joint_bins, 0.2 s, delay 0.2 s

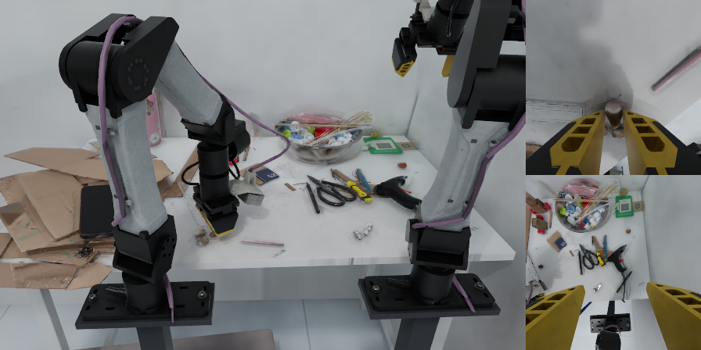R joints -13 76 99 -84 -6 -10, 271 -277 320, 47 0 -88, -2 -100 -1, 77. L joints -28 87 41 -44 0 33, 192 129 17, -1 0 -100, -87 -49 0, 22. Camera -477 65 509, 88 -4 -48, -4 -100 0

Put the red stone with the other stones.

126 141 115 146 129 126 109 134 114 142 104 130 128 82
